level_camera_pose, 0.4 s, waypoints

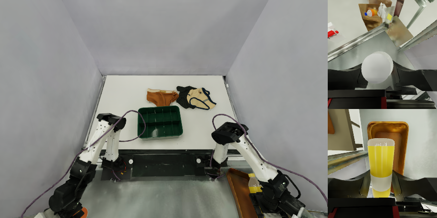R 479 812 -50, 19 87 -45, -98 21 -2, 57. L -414 745 -104, -45 47 -76, -86 0 51, 58. Camera 943, 0 85 52, 100 0 0
R620703238519587455402521498057 L397686224455547424414500551058

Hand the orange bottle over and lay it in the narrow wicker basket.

R621696259530589466409516463038 L385686253434560454443501582038
